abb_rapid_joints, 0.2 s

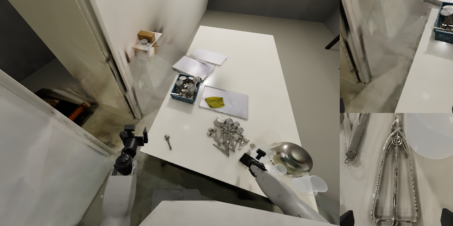R joints 26 -40 10 94 -76 -9 -45, 345 -486 87, 42 -38 -83, -66 -75 1, 74. L joints -30 4 3 -125 4 27 1, 452 244 364, 93 -1 -36, -1 -100 -1, 89. Torso joints -53. Base. Camera 162 59 967, 55 1 -84, 0 -100 -1
T_ROB_R: MoveAbsJ [26.4,-40.1,10.0,93.8,-75.9,-9.3,-45.2], vmax, fine, tool0;
T_ROB_R: g_MoveTo 74.2;
T_ROB_L: MoveAbsJ [-30.0,3.6,2.7,-125.4,3.6,26.6,1.1], vmax, fine, tool0;
T_ROB_L: g_MoveTo 89.3;
Set_torso [-52.6];
Set_base [0.0,0.0,0.0];

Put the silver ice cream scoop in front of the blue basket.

T_ROB_R: MoveAbsJ [25.6,-38.5,9.6,92.8,-75.4,-9.3,-45.1], vmax, fine, tool0;
T_ROB_R: g_MoveTo 75.5;
Set_base [-0.1,-0.2,0.0];
